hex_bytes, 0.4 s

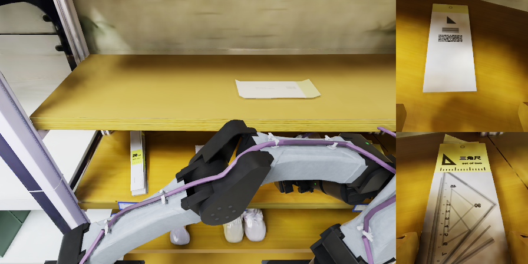R 481 492 365, 17 47 86, 98 3 -21, 73. L 248 462 393, -14 60 79, 96 -10 26, 92. Camera 526, -1 65 76, 100 1 0

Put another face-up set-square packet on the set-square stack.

8038028028008008004787A88768BF82185A7FC000
